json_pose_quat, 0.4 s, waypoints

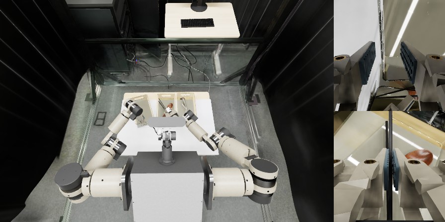R 611 9 60, 71 31 -63, 50 -85 14, 4. L 495 184 101, 9 -19 -98, 96 29 4, 31. Camera -92 -6 1303, 48 1 -87, 0 -100 -1
{"right": {"position": [0.611, 0.009, 0.060], "rotation": [0.049, -0.863, -0.268, -0.424], "gripper": 0.004}, "left": {"position": [0.495, 0.184, 0.101], "rotation": [0.095, 0.594, 0.797, -0.048], "gripper": 0.031}}

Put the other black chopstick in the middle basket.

{"right": {"position": [0.611, 0.010, 0.048], "rotation": [0.050, -0.864, -0.267, -0.423], "gripper": 0.027}, "left": {"position": [0.494, 0.184, 0.101], "rotation": [0.095, 0.594, 0.797, -0.049], "gripper": 0.032}}
